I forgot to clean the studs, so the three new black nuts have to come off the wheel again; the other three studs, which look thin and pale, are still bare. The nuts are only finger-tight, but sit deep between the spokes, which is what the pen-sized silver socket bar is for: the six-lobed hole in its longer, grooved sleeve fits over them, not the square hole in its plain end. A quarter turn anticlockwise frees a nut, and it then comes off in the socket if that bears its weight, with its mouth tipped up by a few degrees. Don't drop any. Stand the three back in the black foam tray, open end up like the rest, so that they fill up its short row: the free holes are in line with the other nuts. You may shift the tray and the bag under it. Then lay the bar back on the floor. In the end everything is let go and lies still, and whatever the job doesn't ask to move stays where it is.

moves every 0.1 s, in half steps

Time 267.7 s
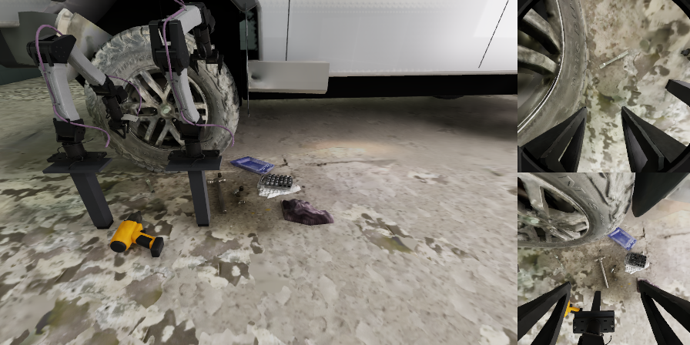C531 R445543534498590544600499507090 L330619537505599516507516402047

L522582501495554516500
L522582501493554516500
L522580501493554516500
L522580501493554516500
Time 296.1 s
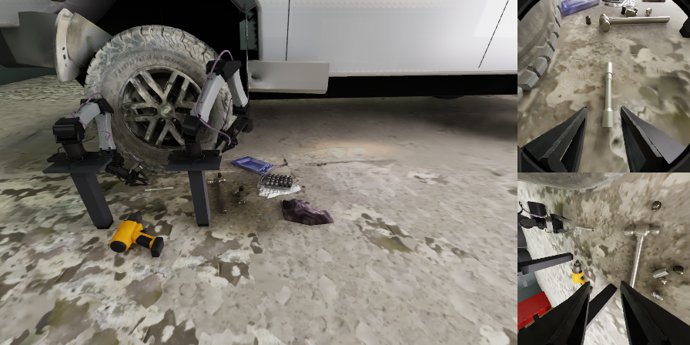C531 R449636532436576489572564526039 L344685530581557517520500402045

hold
hold
hold
L504518498500502500495
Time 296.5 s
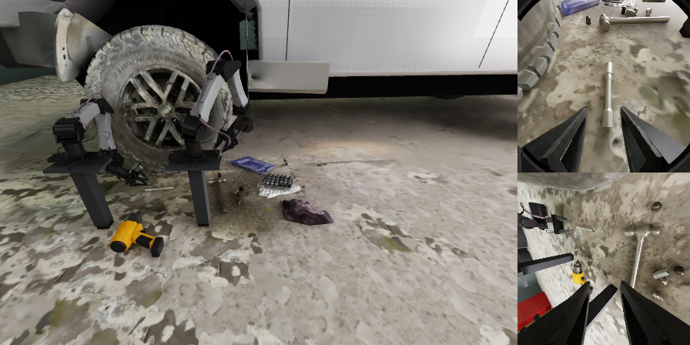C531 R448636532436576489572564526039 L344685530581557517520500402045

L508536494500506500495
L508532496
L510530495
L510526499502506500500
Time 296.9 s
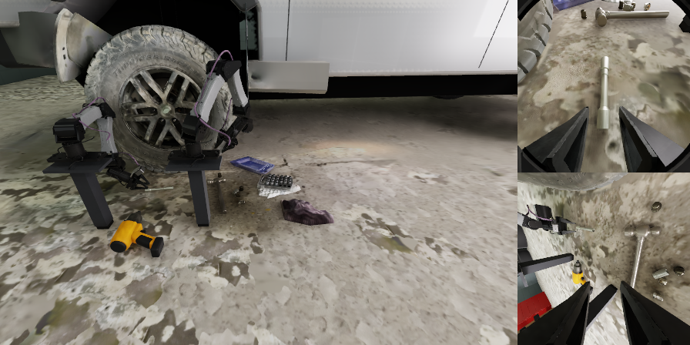C531 R448636532436576489572564526039 L345691528581557515519499402041

L506526506
L504524504
L504518504
L502514506
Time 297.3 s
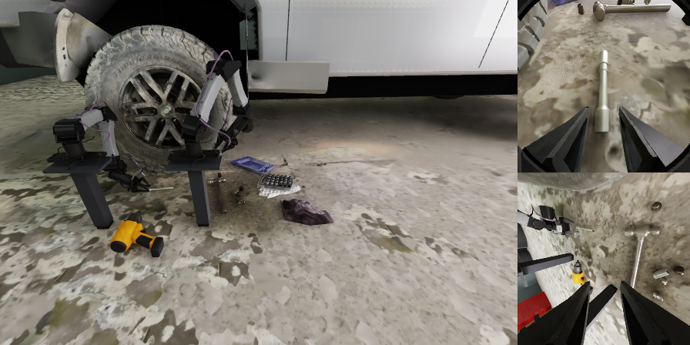C531 R448636532436576489572564526039 L346695528581557514517500402041

L502514506
L502514508
L502510506
L502508506
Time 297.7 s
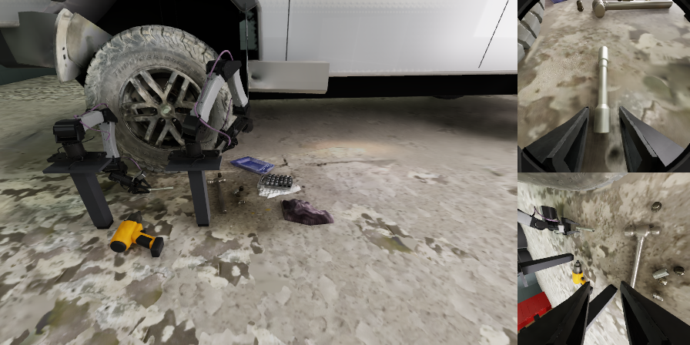C531 R448636532436576489572564526039 L346697528581557514517500401041

L502508506
L502510508
L502510506
L502506504
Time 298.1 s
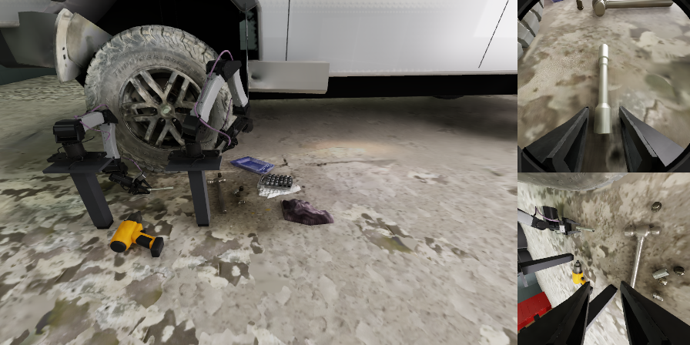C531 R448636532436576489572564526039 L346698528581557514517500401041

L502504504
L502504504500502502460
L502504504500502502460
L502504502500502502480
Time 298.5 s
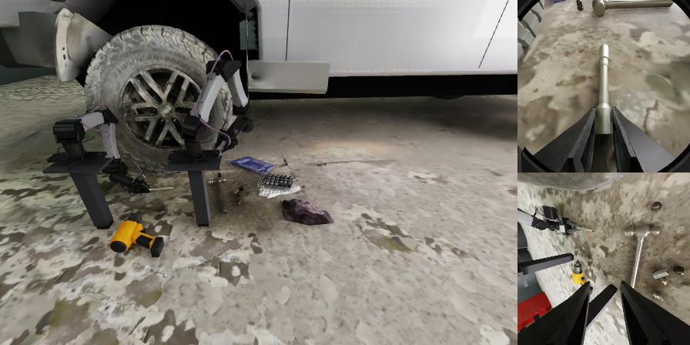C531 R448636532436576489572564526039 L346698528581556514517501401021

L500504504500500502480
L500504502500500502480
hold
L500504502
L500504502
L500504502
L500504502
L500504504
L500504502
hold
L500478502
L500454502
L504422506502498504490
L505394526508494504490
L517372559524482507490
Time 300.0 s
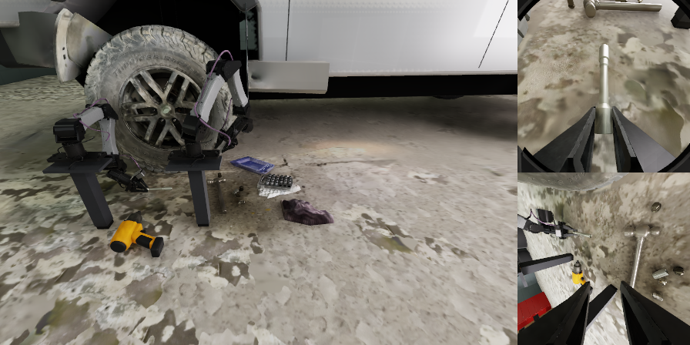C531 R449636532436576489572564526039 L347690521578562510517495402022

L526364581535470514490
L535360586541460518490
L535360592543454520490
L519392599541462510490
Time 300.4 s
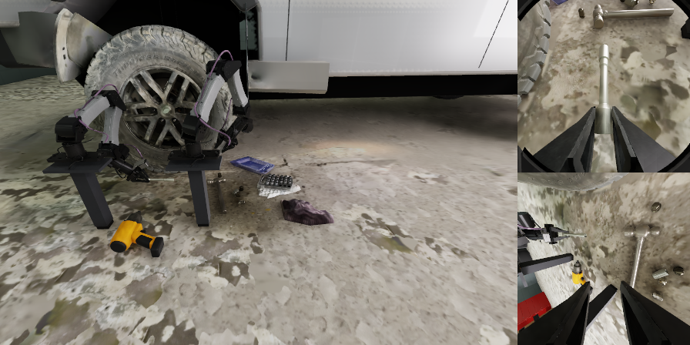C531 R449636532436576489572564526039 L353674521567571522527504404022

L518382613549458509490
L522370613553456511490
L519384591544464506490
L531372586548466503490
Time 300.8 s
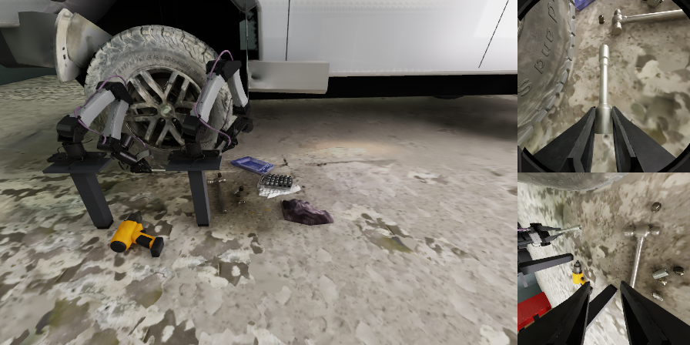C531 R449636532436576489572564526039 L356663526555574539538519409022

L529364591552458505490
L520380581546464503490
L530366580554464501490
L529362583558458501490
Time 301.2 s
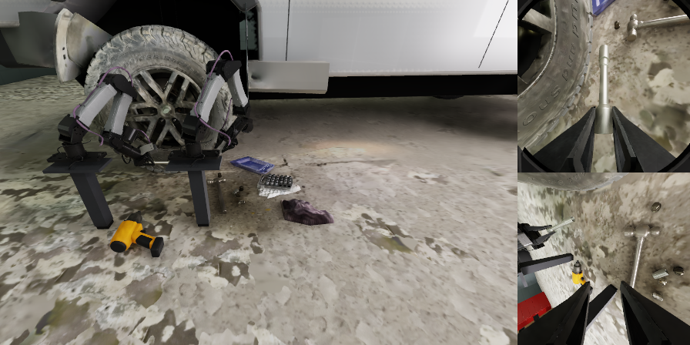C531 R449636532436576489572564526039 L360654529545573551543532416022

L526348579562452503490
L528368573554464495490
L520370571554460495490
L509376564552454499490
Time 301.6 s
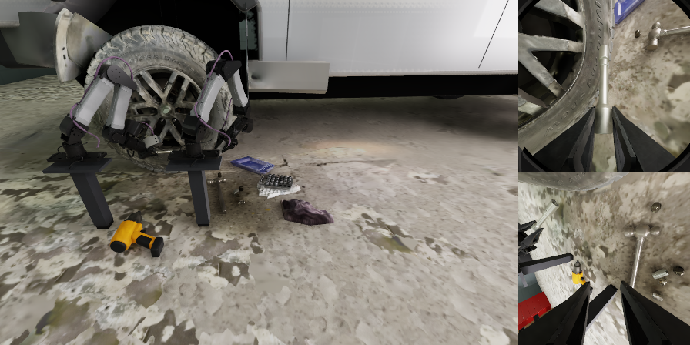C531 R449636532436576489572564526039 L364640533530565570549552430022

L515364557558450503490
L523356553560452501490
L519356557562448501490
L509358558562444501490
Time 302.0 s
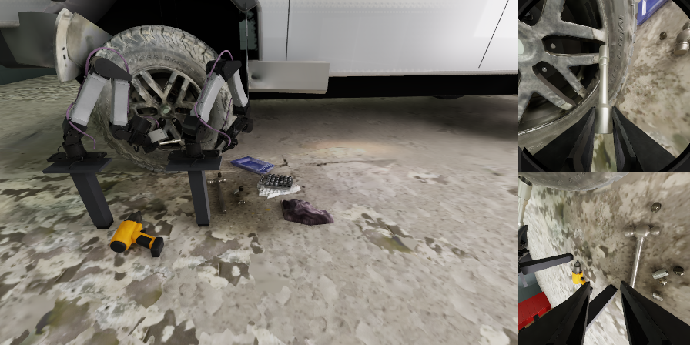C531 R449636532436576489572564526039 L369629535517553583549568446022

L505362550562444503490
L502362542560444503490
L502362538560444505490
L502358536558444505490
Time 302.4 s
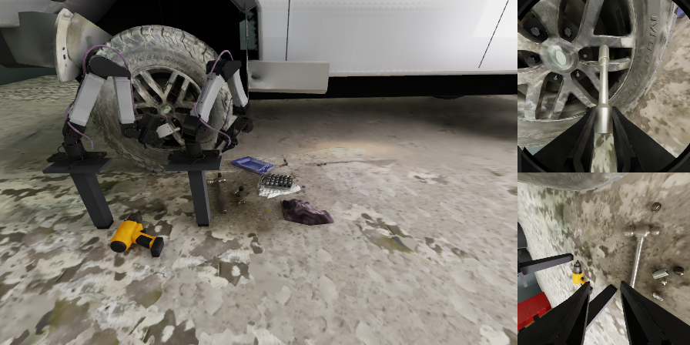C531 R449636532436576489572564526039 L373617540494532595547585474022

L500358532558444507490
L491386521546454500490
L485414511534466494490
L480442505523476489490
